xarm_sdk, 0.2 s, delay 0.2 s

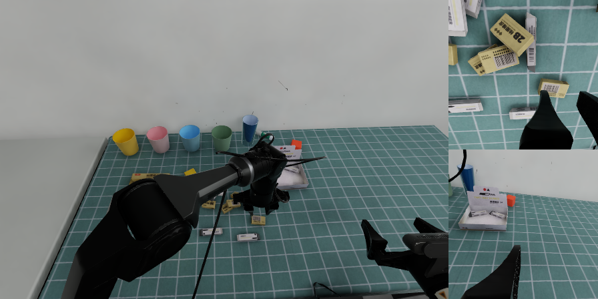R 177 -318 177, 93 -10 -35, -5 -99 15, 100. L 277 -63 53, -5 -7 -100, -1 -100 7, 38. Camera 25 49 603, 66 -3 -75, -3 -100 1
right.set_servo_cartesian([176.9, -318.3, 177.2, 157.2, -67.7, 18.4])
right.set_gripper_position(850)
left.set_servo_cartesian([277.2, -63.4, 52.6, 175.7, 2.6, -0.7])
left.set_gripper_position(321)

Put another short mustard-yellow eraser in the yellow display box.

right.set_servo_cartesian([177.0, -318.4, 177.5, 157.0, -67.7, 18.6])
left.set_servo_cartesian([272.4, -65.8, 44.6, 176.4, 1.4, -21.2])
left.set_gripper_position(323)
